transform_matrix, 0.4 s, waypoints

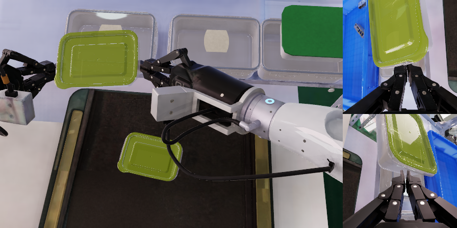R 585 109 428, 48 77 -42, 65 1 76, 0. L 572 267 418, 67 -55 -50, -61 -2 -79, 0. Camera 228 20 1060, 38 4 -92, 10 -100 0
right matrix: -0.592 0.647 0.481 0.585 0.636 0.009 0.771 0.109 0.495 0.763 -0.417 0.428; gripper: 0.000
left matrix: -0.425 -0.611 0.668 0.572 -0.837 -0.017 -0.547 0.267 0.345 -0.792 -0.504 0.418; gripper: 0.000

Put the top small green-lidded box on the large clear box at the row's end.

right matrix: -0.515 0.628 0.583 0.664 0.762 0.023 0.648 0.122 0.393 0.778 -0.490 0.423
left matrix: -0.450 -0.616 0.647 0.657 -0.810 -0.023 -0.585 0.270 0.375 -0.787 -0.489 0.423
